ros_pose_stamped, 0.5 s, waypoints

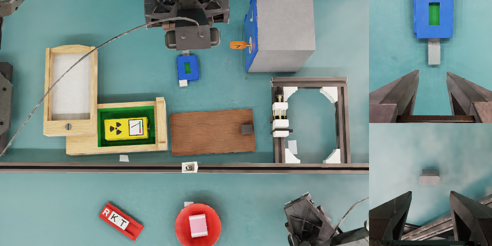R -215 -232 51, 22 -36 -91, 86 51 0, 40. L 150 21 54, -20 -1 -98, -9 100 1, 27. Camera -162 14 804, 18 1 -98, 1 -100 -1
right_pose: {position: {x: -0.2152, y: -0.2317, z: 0.0514}, orientation: {x: 0.481, y: 0.850, z: -0.105, w: 0.188}}
right_gripper: {position: 0.0396}
left_pose: {position: {x: 0.1503, y: 0.0212, z: 0.0539}, orientation: {x: 0.043, y: -0.994, z: 0.000, w: 0.103}}
left_gripper: {position: 0.0274}

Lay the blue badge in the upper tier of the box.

right_pose: {position: {x: -0.2158, y: -0.2320, z: 0.0509}, orientation: {x: 0.479, y: 0.851, z: -0.106, w: 0.189}}
right_gripper: {position: 0.0399}
left_pose: {position: {x: 0.1422, y: 0.0251, z: 0.0334}, orientation: {x: 0.043, y: -0.994, z: -0.003, w: 0.104}}
left_gripper: {position: 0.0285}
